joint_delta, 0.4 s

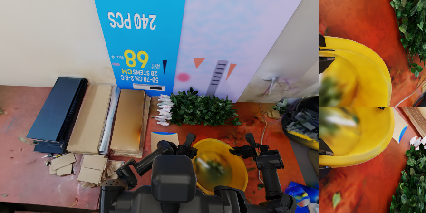R joints 7 -59 -1 -82 -28 29 67, 401 -450 124, 31 63 -71, 68 -67 -30, 13. L joints -26 4 -53 -93 68 53 37, 390 -198 123, 38 -59 -71, -60 -75 29, 8. Camera -82 46 1350, 56 1 -83, 4 -100 2

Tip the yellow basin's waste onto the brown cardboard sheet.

R479506522519512505502487 L472517462524543463497492
